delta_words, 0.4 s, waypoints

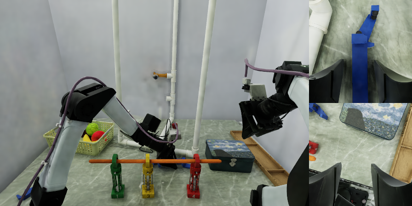R 321 288 493, -17 74 65, 97 0 26, 45. L 91 499 607, 87 50 -4, -5 1 -100, 47. Camera 520, 0 35 94, 100 0 0

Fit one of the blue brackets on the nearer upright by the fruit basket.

R tipaway 0 open 1 L down 2 near 1 tipaway 0 close 1
